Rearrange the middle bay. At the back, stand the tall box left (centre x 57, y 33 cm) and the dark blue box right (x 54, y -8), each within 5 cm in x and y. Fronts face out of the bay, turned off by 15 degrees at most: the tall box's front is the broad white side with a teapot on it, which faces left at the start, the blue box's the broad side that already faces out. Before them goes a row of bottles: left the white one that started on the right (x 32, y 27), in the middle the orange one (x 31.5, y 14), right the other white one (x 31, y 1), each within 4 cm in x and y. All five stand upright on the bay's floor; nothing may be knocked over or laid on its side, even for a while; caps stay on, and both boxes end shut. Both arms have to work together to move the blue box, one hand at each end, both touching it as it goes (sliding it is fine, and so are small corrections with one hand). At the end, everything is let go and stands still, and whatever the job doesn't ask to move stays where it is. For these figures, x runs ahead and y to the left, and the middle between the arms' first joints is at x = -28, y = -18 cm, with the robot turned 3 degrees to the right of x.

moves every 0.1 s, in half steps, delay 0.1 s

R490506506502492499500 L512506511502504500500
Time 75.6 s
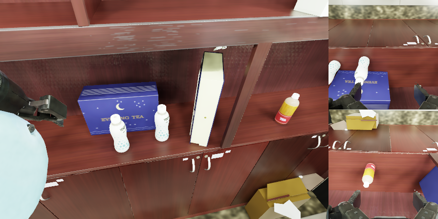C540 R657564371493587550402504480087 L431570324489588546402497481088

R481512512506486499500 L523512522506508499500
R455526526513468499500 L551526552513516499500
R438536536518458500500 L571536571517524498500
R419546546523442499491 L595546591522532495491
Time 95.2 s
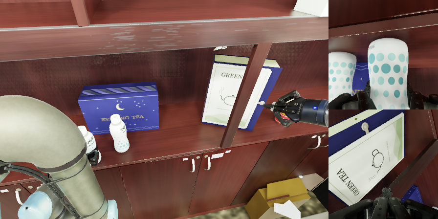C540 R595599381449545573467568435000 L420653372505534594400500505055

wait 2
R485502494503500497500
R469502490503500495500
R431508479511500490500 L500502500500500500517
R405512475515502487500 L500502500500500500517
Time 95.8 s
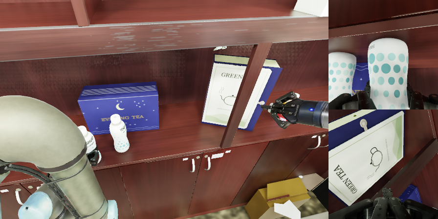C540 R591600380450545574468570436000 L420653372505534594400500505055

R376522476523502483500 L500500498500500500532
R371522487525502481500 L500500498500500500525
R366528510528502480500 L499498479500500500516
R369528530528502480500 L497492460
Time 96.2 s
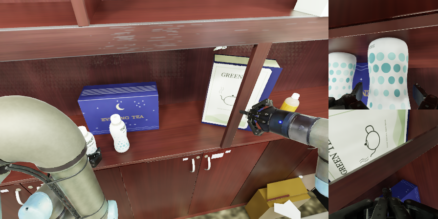C540 R570603376456539581476581447000 L420653372505534594400500505085

R373532556528504476500 L485484437500504502500
R377530567529504474500 L472476427499508506500
R378532579529506474500 L442468443497520514500
R379532582529506474500 L422464465497528520500
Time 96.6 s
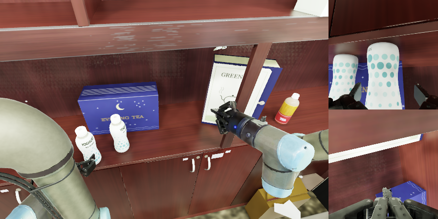C540 R546609387463530588488592464000 L417650361507535593400498509088

R382534587529506472500 L406456506498534524483
R382532587528506470500 L410458530498536524483
R388532588527506472500 L428458567497534522465
R390532588526504471500 L442458585498530518479
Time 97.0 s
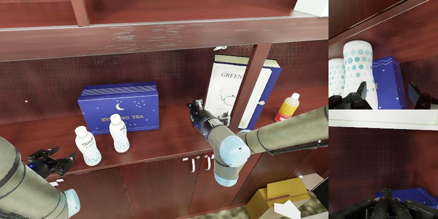C540 R524614402471519594504598482000 L401643362522539589406484530071

R404532588525500473500 L462458612496528517461
R414528584521496472500 L470456624498528516476
R435524573518492478500 L480456639498532518460
R449520564513490481500 L482458642498532516476
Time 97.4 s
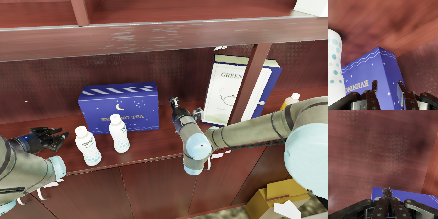C540 R507620418473509596521598497000 L394635383533544583416475547033

R471514542509492490500 L485462645498532516471
R481508528506494493500 L487464645500530516485
R493504513 L496468643500530516489
R498502508 L503470639500528516500
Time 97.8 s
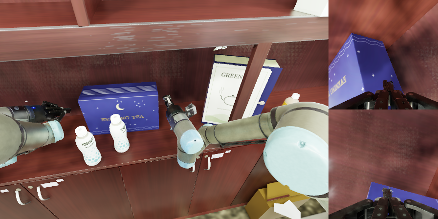C540 R501622425469506595528596504000 L390628409544549575430467563002

L508476619499522512500
L510482601500516510500
L509490564501510506500
L508496541501506504500
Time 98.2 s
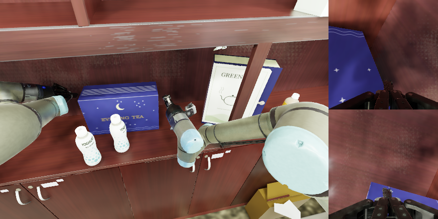C540 R501622426468506595528596504000 L391623431550552569442461571001

L505500514
L504502507
hold
hold
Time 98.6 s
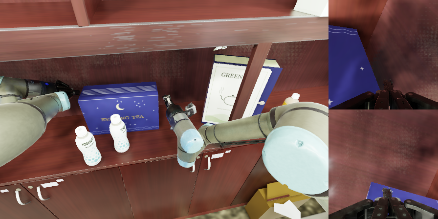C540 R501622426468506595528596504000 L392622434550553568443460572001

hold
R496500499 L506502501
R492500498 L508502502
R482500498 L518500502
R476500496 L524500502
R470502495 L530496503
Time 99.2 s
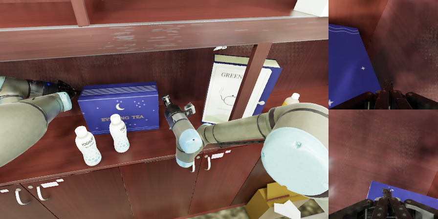C540 R499622426468505595528596504000 L394623434551553568443461572001

R473502493 L528496505
R477502494 L522494503
R484500496 L516496502
R490500498 L510496500
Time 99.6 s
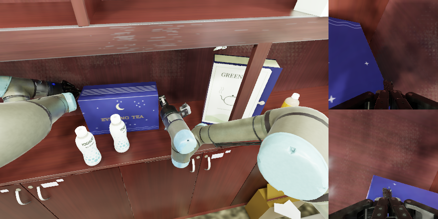C540 R495622426469505595529596504000 L398623435550553568443461572001

R493500496 L506496501
R495500495 L506494501
R495500495 L506496501
R495500495 L506496501
R495500495 L506494501
R495500495 L506494501
R495500497 L506496501
R493486496 L508484500
R491472496 L510472500
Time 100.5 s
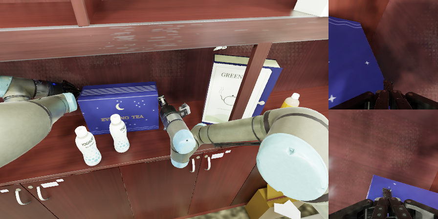C540 R495622426469505595529596504000 L399623435550553568443461572001

R497466497 L516468504
R502470499500502500500 L522474510
R517482504500506500500 L535484517
R528490511500510500500 L546488522
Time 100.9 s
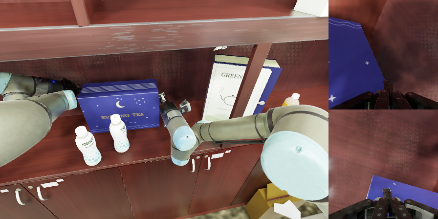C540 R496618426471506595529596503000 L400620435550553568443461572000

R543492517501512502500 L561490529502500500500
R553494521501516502500 L570492534
R556492522500516502500 L576494535500498500500
R554492522500516500500 L574492533
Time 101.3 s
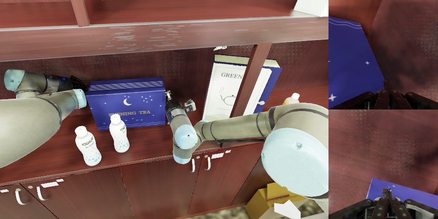C540 R505618430480505598529596501000 L409620441549553569442460571000

R553492521500520500500 L569494529500498498500
R549494518502524500500 L565492528
R543496517500526500500 L558494524
R539500516500524500500 L556496524
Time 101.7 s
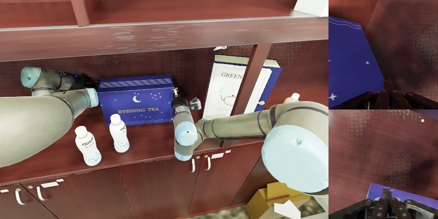C540 R515617434492505600529596497000 L418619445547553570441460570000

R537498515500524500500 L554496523500500498500
R537500515500524500500 L554496523
R535500515500522500500 L552496523
R534500514500522500500 L551498521502500500500
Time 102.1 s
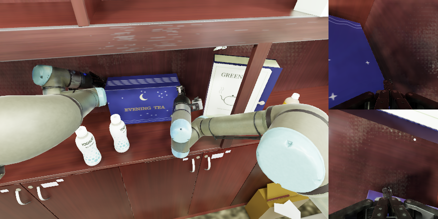C540 R524617438511505599528596492000 L427619450547553571440461569000

R528500511500518500500 L545496517
R523500508498514500500 L542498514
R513500505498508501500 L533494510
R505500503500506502500 L527494509
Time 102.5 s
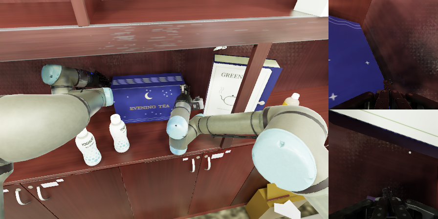C540 R531618440523505597527596488000 L432619453545553571439460569000

R498506501 L519504505
R494518499 L516512502
R495526497 L514518501
R495524497 L512520501
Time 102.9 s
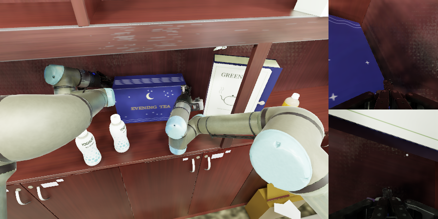C540 R532619441526505596526596488000 L433621454545553572439460568000

R494516499 L512512501
R494506499 L511504498
R494500499 L511498498
R492500498 L511496498
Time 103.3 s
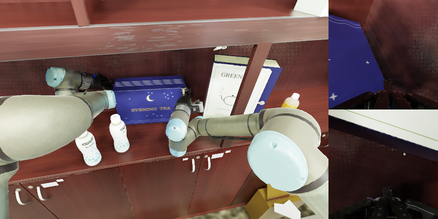C540 R532622441526505596526596488000 L434623454546553571439460569000

R492500498 L510496500
R492500498 L510496500
R492500498 L510496500
R492500498 L510496500
R499500498 L504496499
R504500499 L499496498
R512494478497496495500 L490484481499496496500
R518486461496496491500 L479472466497490495500
R519474420495492488500 L477448435498478489500
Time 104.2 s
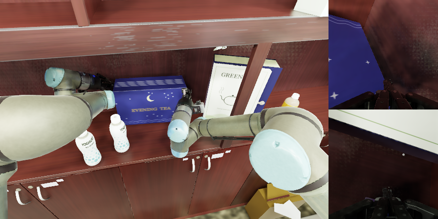C540 R534622439525506597528595487000 L433622452546553571438461568001

R517468395493486488500 L480434415501470488500
R523462372488476497500 L498430390505460481514
R530458367486470507500 L510434381505456479511
R544458369485466527500 L535446375510452476527
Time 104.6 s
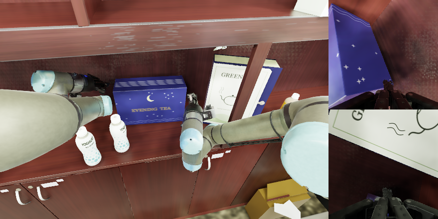C540 R538617420514511598534593485000 L431612435535549580422467554007

R554460373482466539500 L545454375512452474515
R564464382479470553500 L559466375514452475531
R567466387476472556500 L561470375514454475519
R571470396472478557500 L566482374517454480532
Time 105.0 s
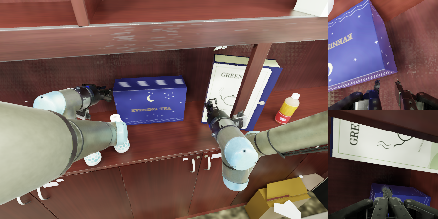C540 R548611397489523597513597478000 L439604412515538591406478525034

R573470403468480556500 L563488375519456482519
R579472420464484555500 L562504379517458488531
R586474433462484553500 L557514384517460490518
R598474460461488550500 L550540397516462494525
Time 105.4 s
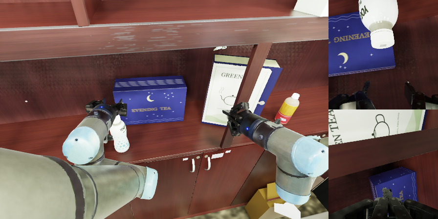C540 R562606380467535588484589458000 L451604390492527596401487495066

R604476480460490548500 L543556410517464496513
R613480511458492545500 L534586430514468495513
R615484526456492545500 L528602443512468495500
R620490550458492547500 L515614463504472493500
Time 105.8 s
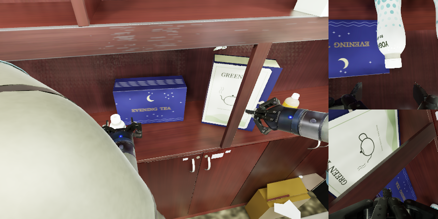C540 R581603378449544574463566435000 L458615374471518594404493472087

R619496560457492549500 L508616475500476492500
R616504572459494550500 L496608491491482487500
R612506575460494548500 L492600500487486486500
R603510577459494543500 L488580507485490486500
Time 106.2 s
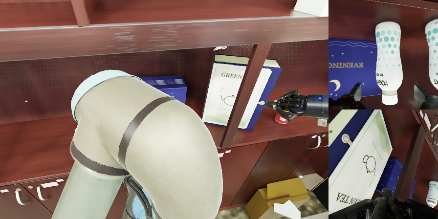C540 R603603389432544559451532419000 L460636370459522588409498458088

R595510575459494540500 L486568507484494488500
R582510576458494535500 L490544506488496491500
R576512576457492535500 L493530504491498494500
R561512581456490530500 L497512503
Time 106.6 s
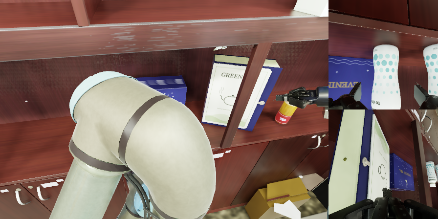C540 R618604401421539546450501413000 L458647371457533584411500455088

R548512582456490528500 L498504501
R529512575462492522500
R517510566467494519500
R506508545479496511500
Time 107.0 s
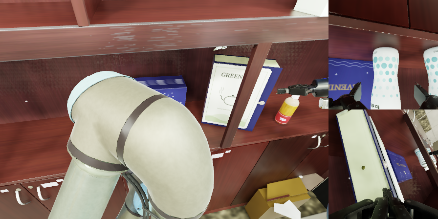C540 R628607418411534530459465416000 L458649371457534584411500455088

R501504531486496507500
R497502512493498502500
R497500503
hold
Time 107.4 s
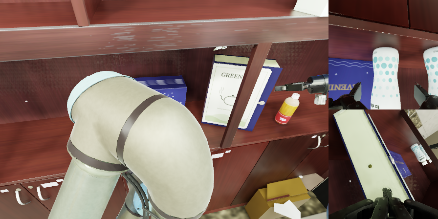C540 R629607423409532525462456418000 L457649371457534584411500455088

hold
hold
L496502509
L492502517
L483508535
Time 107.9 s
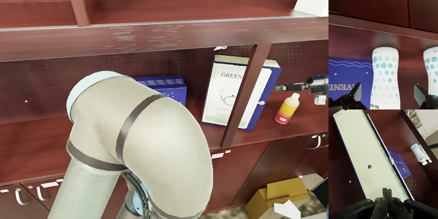C540 R629607423409533525462456419000 L457649372457534584411500454088

L478510546
L471514561
L468514564
L469514558
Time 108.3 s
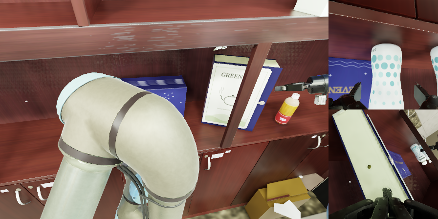C540 R629607423409533525462456419000 L453650381457534584411500454088

L473512551
L483510535
L488508526
L495504511500500502460
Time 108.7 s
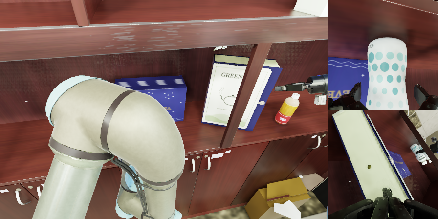C540 R629607423409533525462456419000 L448652389457534584411500454088

L499502506500500502460
L502500500500500500460
L502500500500500500464
L502500500500500500478
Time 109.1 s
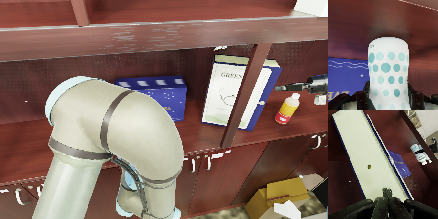C540 R629607423409533525462456419000 L447653390457534584411500454057

L502502500500500500481
L502502500500500500481
L502502500500500500481
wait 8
L502496500
L502488500
L515476499
L525466498
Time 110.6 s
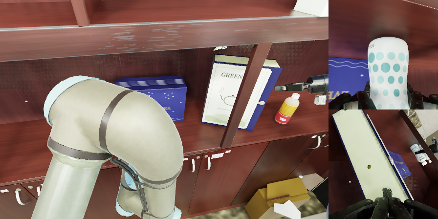C540 R629607423409533525462456419000 L448652390457534583411500454055

L557466493500502500490
L579472488
L609484485500504500490
L619494484500504500490
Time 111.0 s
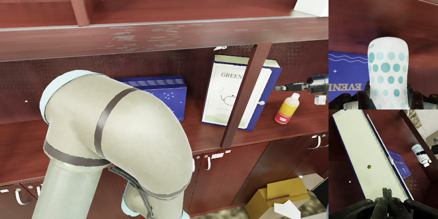C540 R629607423409533525462456419000 L458647389458535584411500455055

L613504484500506500490
L598510487
L566518491
L547524495
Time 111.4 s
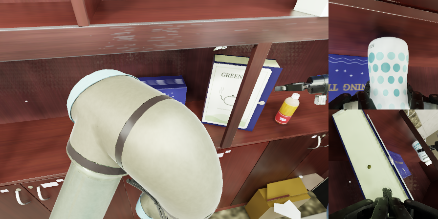C540 R629607423409533525462456419000 L478648386460535585410500457055

L519524498
L510520500
L502514500
L502508500
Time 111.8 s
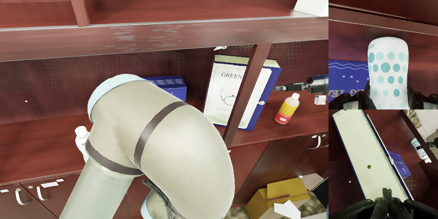C540 R629607423409533525462456419000 L482652385460535585410500457055

hold
hold
hold
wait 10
L502502500500502500515
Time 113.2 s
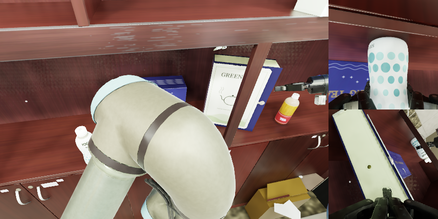C540 R629607423409533525462456419000 L482653385460534585410500457055

L502502500500502500515
L502502500500502500515
L500502500500500500508
hold
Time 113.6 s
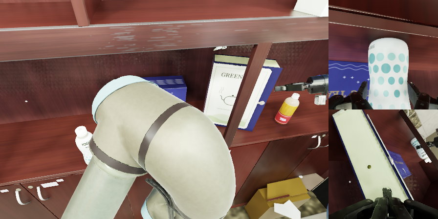C540 R629607423409533525462456419000 L482653385460534585409500458070

hold
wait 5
L500500500500500500516
L500498498500500500516
L506496483500500500518
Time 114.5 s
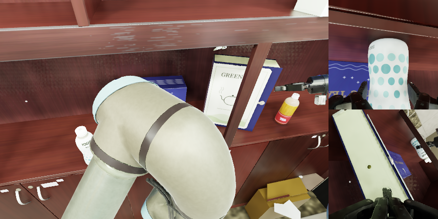C540 R629607423409533525462456419000 L482653385460534585409500458076

L514492468500500500505
L535482449500504500500
L550476438500506500500
L576464451498518501500
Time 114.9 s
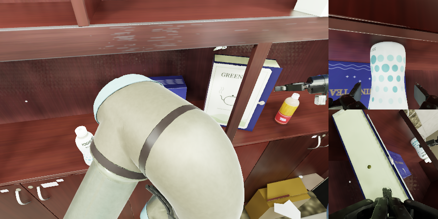C540 R629607423409533525462456419000 L484652381461534585409500458088

L590456470496526501500
L602448512491540502490
L602444537491546504490
L594440572490556508473
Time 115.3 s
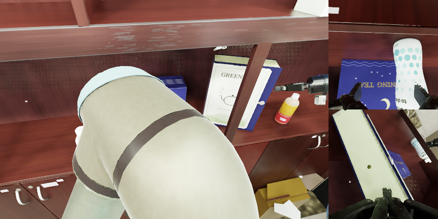C540 R629607423409533525462456419000 L502644376477538590403497477083

L584438586491558510483
L574436602491564512464
L573436606493566513478
L568434609494568515461
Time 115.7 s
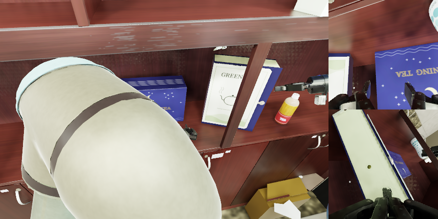C540 R629607423409533525462456419000 L518633392510543590402490516053

L568434609496566516476
L566434609496566516466
L566438609498566516480
L564444608501568515480
